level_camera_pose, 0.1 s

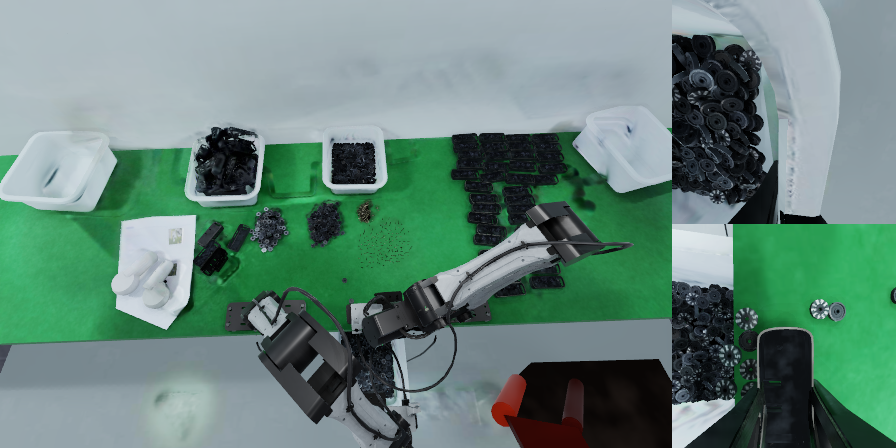R 76 816 174, -36 91 20, -7 -24 97, 30. L 59 907 -29, -2 98 20, 6 20 -98, 2. Camera 838, -2 89 46, 100 2 0
R519704293464591520493476597030 L515727243498598520506520402002

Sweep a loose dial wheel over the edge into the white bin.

R519703286465592518497480598025 L515727243498598520506520402000
